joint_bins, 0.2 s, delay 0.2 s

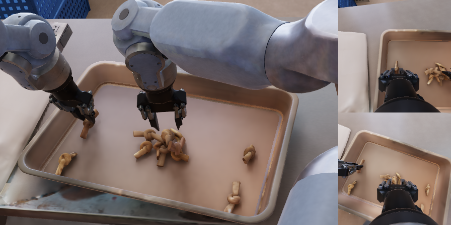R joints 33 69 -76 73 154 -35 59, 625 -57 62, 26 2 -96, 9 -100 0, 39. L joints 135 73 -69 -65 -149 35 -19, 676 133 32, 31 -7 -95, -23 -97 0, 20. Camera 0 -198 705, 71 15 -69, 11 -99 -11

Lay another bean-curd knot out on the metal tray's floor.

128 128 128 128 128 128 128 98 128 128 128 128 128 128 128 45
